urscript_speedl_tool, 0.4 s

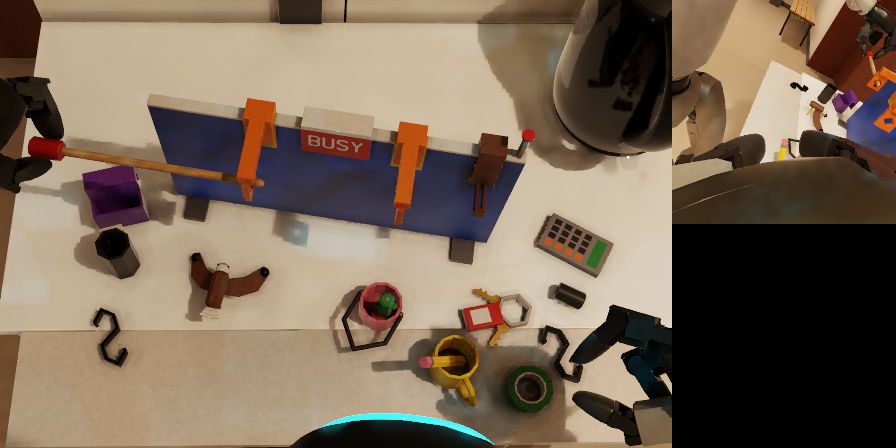R 217 684 164, -95 32 2, -13 -44 89, 24, tips -30 68 126, -26 99 122, -56 44 54. L -251 695 377, 29 94 19, 15 -24 96, 17, tips 6 74 129, 2 96 132, 43 41 59. Camera 871, 2 92 40, 100 -2 0

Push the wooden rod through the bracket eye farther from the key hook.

speedl(in_tool([0.000, 0.000, 0.000, 0.00, 0.00, 0.00]), a=5) # right
rq_move(174) # right
set_thumb([0.000, 0.000, 0.000]) # right
set_index([0.000, 0.000, 0.000]) # right
set_middle([0.000, 0.000, 0.000]) # right
speedl(in_tool([0.000, -0.001, 0.001, 0.00, 0.00, 0.00]), a=5) # left
rq_move(255) # left
set_thumb([0.000, 0.000, 0.000]) # left
set_index([0.000, 0.000, 0.000]) # left
set_middle([0.000, 0.000, 0.000]) # left
